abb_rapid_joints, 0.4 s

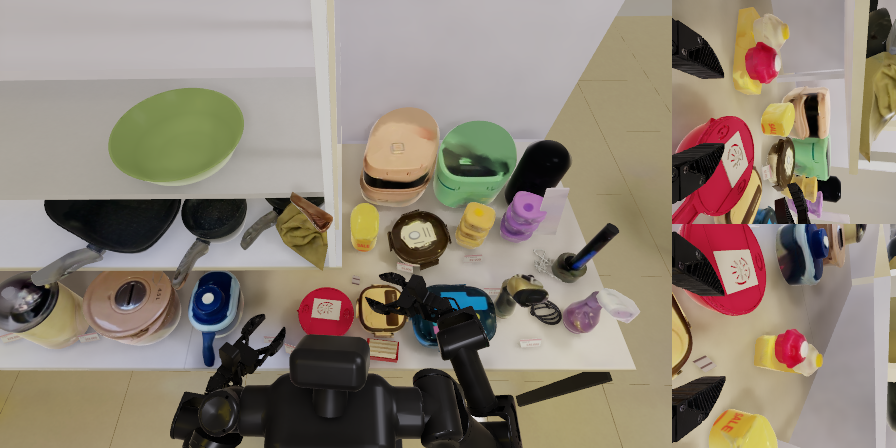R joints 11 -35 -11 -144 -24 51 46, 395 -121 158, 48 78 -40, 86 -52 1, 83. L joints 70 18 24 -156 23 5 -24, 274 190 159, 84 -50 -22, -51 -86 1, 70. Camera -126 -30 1321, 55 2 -83, 2 -100 -2
T_ROB_R: MoveAbsJ [10.5,-34.5,-10.8,-143.5,-24.4,50.5,46.3], vmax, fine, tool0;
T_ROB_R: g_MoveTo 83.4;
T_ROB_L: MoveAbsJ [70.0,17.9,24.2,-155.9,22.8,4.7,-23.7], vmax, fine, tool0;
T_ROB_L: g_MoveTo 70.3;

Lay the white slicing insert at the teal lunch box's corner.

T_ROB_R: MoveAbsJ [3.8,-37.9,0.5,-141.0,-23.0,48.5,49.0], vmax, fine, tool0;
T_ROB_R: g_MoveTo 76.7;
T_ROB_L: MoveAbsJ [73.0,20.7,17.4,-153.3,16.7,-1.9,-23.2], vmax, fine, tool0;
T_ROB_L: g_MoveTo 60.9;
